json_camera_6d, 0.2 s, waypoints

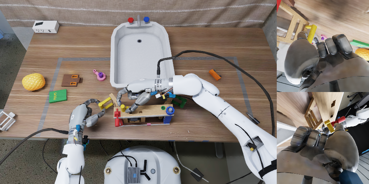R -59 63 732, -51 79 35, 72 61 -33, 30, tips -50 -142 233, -46 -179 233, -20 -142 134, 1 -143 131, 21 -149 123. L -173 69 835, 56 -12 82, -64 -70 33, 32, tips -67 145 219, -65 186 220, -32 149 122, -11 150 120, 9 156 112. Camera 845, -1 -46 -89
{"right": {"position": [-0.059, 0.063, 0.732], "rotation": [0.475, -0.077, 0.877, 0.716, 0.613, -0.334], "gripper": 0.030, "thumb": [-0.050, -0.142, 0.233], "index": [-0.046, -0.179, 0.233], "middle": [-0.020, -0.142, 0.134], "ring": [0.001, -0.143, 0.131], "little": [0.021, -0.149, 0.123]}, "left": {"position": [-0.173, 0.069, 0.835], "rotation": [-0.534, 0.708, 0.462, -0.636, -0.696, 0.333], "gripper": 0.032, "thumb": [-0.067, 0.145, 0.219], "index": [-0.065, 0.186, 0.220], "middle": [-0.032, 0.149, 0.122], "ring": [-0.011, 0.150, 0.120], "little": [0.009, 0.156, 0.112]}}

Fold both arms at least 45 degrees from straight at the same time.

{"right": {"position": [-0.061, 0.062, 0.731], "rotation": [0.473, -0.083, 0.877, 0.715, 0.617, -0.328], "gripper": 0.032, "thumb": [-0.050, -0.142, 0.233], "index": [-0.046, -0.178, 0.233], "middle": [-0.020, -0.142, 0.134], "ring": [0.001, -0.143, 0.131], "little": [0.021, -0.149, 0.123]}, "left": {"position": [-0.170, 0.071, 0.835], "rotation": [-0.535, 0.708, 0.461, -0.632, -0.697, 0.338], "gripper": 0.034, "thumb": [-0.066, 0.145, 0.219], "index": [-0.065, 0.185, 0.220], "middle": [-0.032, 0.149, 0.122], "ring": [-0.011, 0.151, 0.120], "little": [0.009, 0.156, 0.112]}}
